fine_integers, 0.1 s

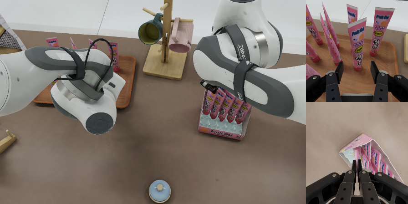R 543 -118 172, 5 0 -100, 74 -67 4, 5. L 618 272 87, 83 27 -49, 30 -95 -1, 57. Camera 2 2 851, 57 7 -82, 12 -99 -1
54266,-11793,17186,28543,12667,716,516,61772,27238,8687,-25525,-3863,-14895,5733

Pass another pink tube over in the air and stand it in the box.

54377,-11662,17003,28568,12716,810,35,62211,27023,8077,-25679,-3928,-14823,5781
